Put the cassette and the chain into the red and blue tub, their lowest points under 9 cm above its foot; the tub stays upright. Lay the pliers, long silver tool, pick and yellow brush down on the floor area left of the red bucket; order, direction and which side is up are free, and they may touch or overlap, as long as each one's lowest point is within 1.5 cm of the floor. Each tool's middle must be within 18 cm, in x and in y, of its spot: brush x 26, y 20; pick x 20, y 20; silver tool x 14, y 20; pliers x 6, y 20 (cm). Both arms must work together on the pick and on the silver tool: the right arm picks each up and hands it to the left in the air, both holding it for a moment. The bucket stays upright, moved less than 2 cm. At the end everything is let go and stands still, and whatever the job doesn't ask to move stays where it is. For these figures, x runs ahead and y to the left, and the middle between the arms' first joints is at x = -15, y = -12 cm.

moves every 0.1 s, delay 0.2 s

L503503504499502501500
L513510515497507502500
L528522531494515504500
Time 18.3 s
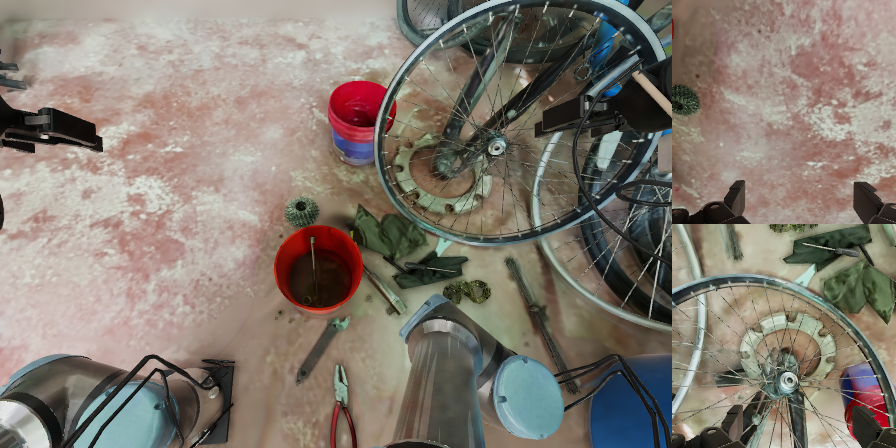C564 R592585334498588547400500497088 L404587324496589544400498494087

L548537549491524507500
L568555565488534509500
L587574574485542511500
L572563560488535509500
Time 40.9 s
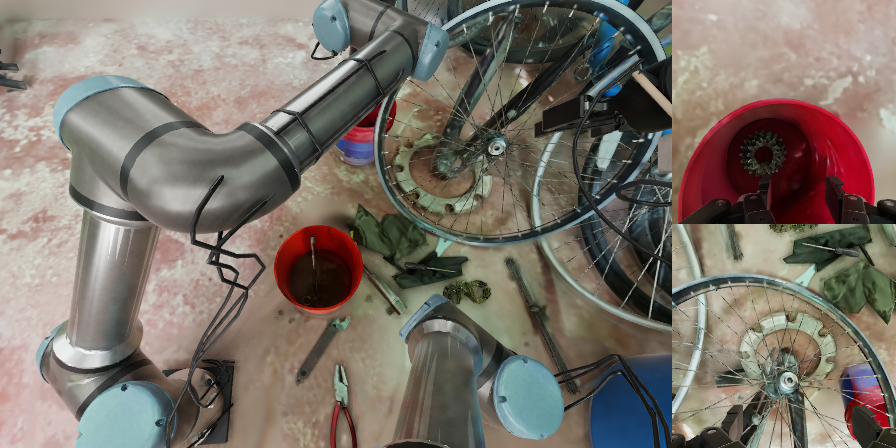C564 R592585334498588547400500497088 L520636416497598517506483598048

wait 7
R501501500
R502505499499498499500
R505511498498496498500
R508519496497493496500
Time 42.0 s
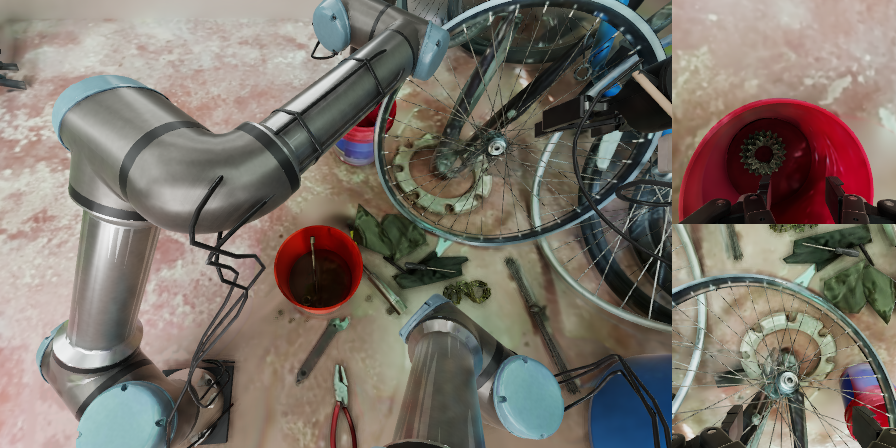C564 R593585334498588547400500497088 L520636416497598518506483598048

R511527495496489494500
R514534493495486492500
R517542490494483491500
R519548488493480490500
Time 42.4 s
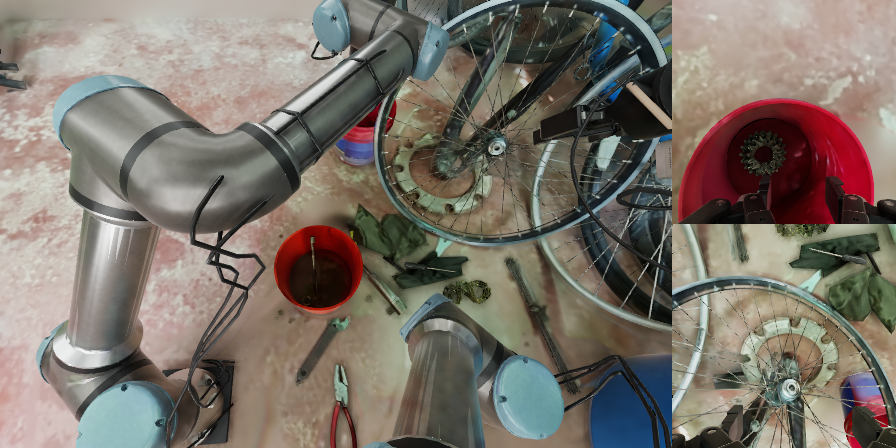C564 R594590333499590544401503490088 L520637416497598517506483598048

R520554485492477490500
R520560482491474490500
R520564479490472490500
R519568476489470490500
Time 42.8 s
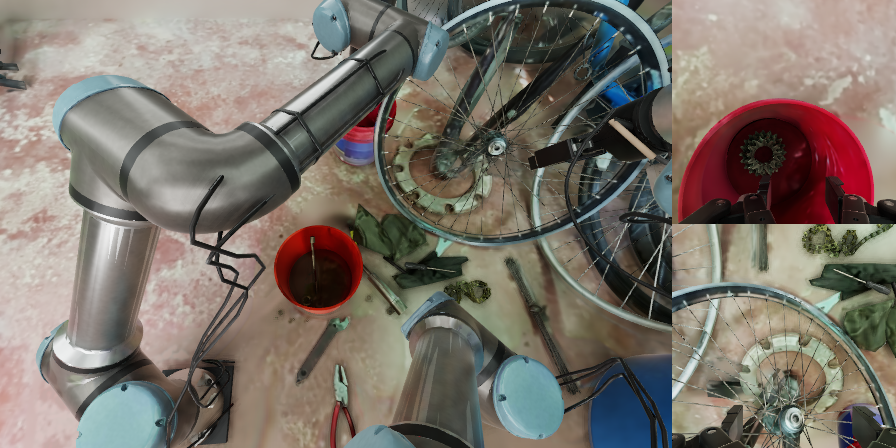C564 R599601330499592539404511473088 L520637417497598517506483598048

R518571473489468490500
R516573470489466491500
R514574468489465492500
R511575465489464493500
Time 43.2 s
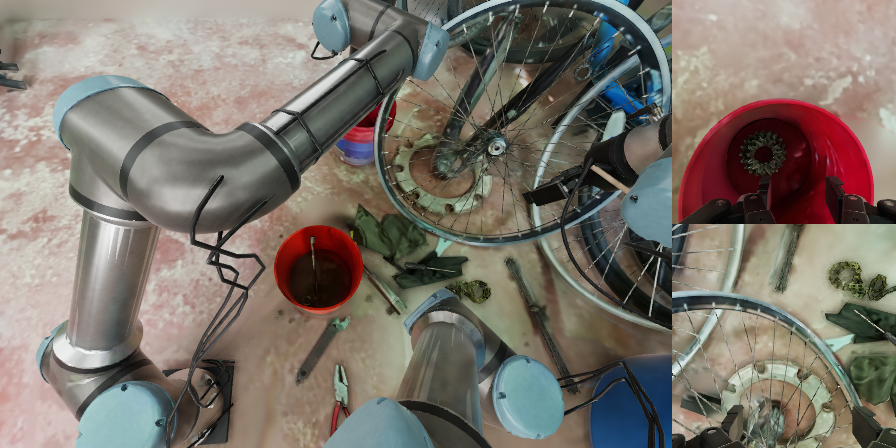C564 R603618324498595530416515448088 L520637417497598517506483598048

R508574463489463494500
R504573462490462496500
R501571461490462497500
R498569461491463498500
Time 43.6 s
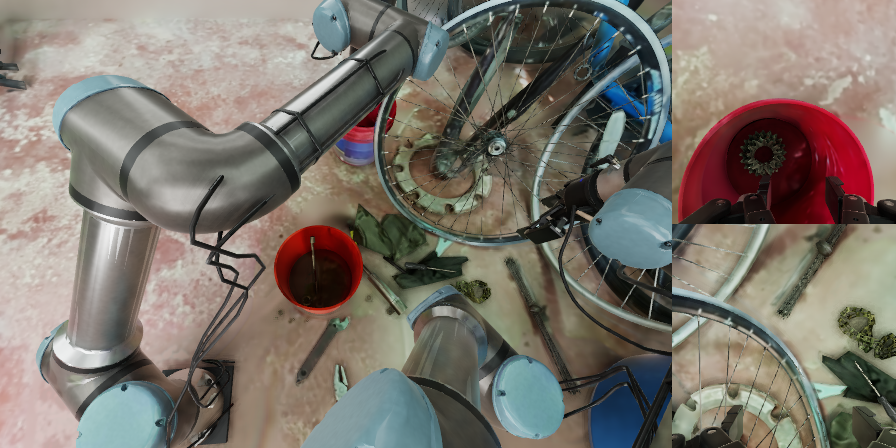C564 R606635316496598520436513424088 L520637417497598517506483598048

R495566461492464499500
R493562462492465500500
R491557463493467501500
R489553465494469502500
